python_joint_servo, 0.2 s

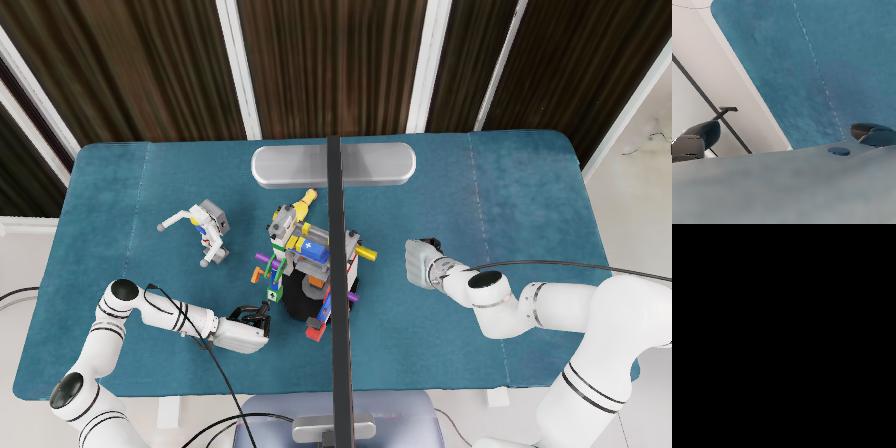R joints 83 -33 12 -123 -127 -25 16, 393 -251 257, 10 -70 -71, 45 66 -60, 101, tips -15 70 143, -23 158 148, -24 69 86, -40 74 74, -55 78 62. L joints -38 -97 -72 -43 58 -85 197, 389 149 94, 76 -34 -56, -61 -66 -43, 15, tips -13 98 114, 3 115 148, 10 72 83, 28 75 80, 45 79 71. Camera -43 0 1238, 49 -2 -87, -6 -100 -1
right.servo_j([1.450, -0.578, 0.204, -2.150, -2.225, -0.445, 0.282])
right.gripper.move(0.101)
right.move_thumb(-0.015, 0.070, 0.143)
right.move_index(-0.023, 0.158, 0.148)
right.move_middle(-0.024, 0.069, 0.086)
right.move_ring(-0.040, 0.074, 0.074)
right.move_little(-0.055, 0.078, 0.062)
left.servo_j([-0.666, -1.686, -1.261, -0.745, 1.004, -1.477, 3.434])
left.gripper.move(0.015)
left.move_thumb(-0.013, 0.098, 0.114)
left.move_index(0.003, 0.115, 0.148)
left.move_middle(0.010, 0.072, 0.083)
left.move_ring(0.028, 0.075, 0.080)
left.move_little(0.045, 0.079, 0.071)

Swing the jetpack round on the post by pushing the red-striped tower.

right.gripper.move(0.106)
left.servo_j([-0.652, -1.670, -1.237, -0.846, 1.046, -1.405, 3.398])
left.gripper.move(0.000)
left.move_index(0.003, 0.114, 0.148)
